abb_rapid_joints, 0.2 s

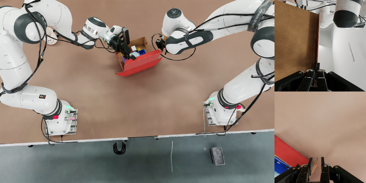R joints 20 5 25 -141 -2 145 79, 337 -182 121, 0 0 -100, -53 -85 0, 24. L joints -11 31 -27 -120 -73 87 52, 217 22 278, -76 -64 12, 13 4 99, 4. Camera -255 16 1139, 31 0 -95, -6 -100 -1
T_ROB_R: MoveAbsJ [19.7,4.6,25.1,-140.8,-2.0,145.0,79.3], vmax, fine, tool0;
T_ROB_R: g_MoveTo 23.5;
T_ROB_L: MoveAbsJ [-11.5,31.3,-27.0,-120.4,-73.1,86.8,51.6], vmax, fine, tool0;
T_ROB_L: g_MoveTo 3.6;

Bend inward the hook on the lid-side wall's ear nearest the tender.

T_ROB_R: MoveAbsJ [19.9,6.5,25.0,-139.9,-2.5,144.9,79.9], vmax, fine, tool0;
T_ROB_R: g_MoveTo 18.7;
T_ROB_L: MoveAbsJ [-11.5,31.6,-26.8,-120.4,-73.2,87.4,52.5], vmax, fine, tool0;
T_ROB_L: g_MoveTo 0.0;
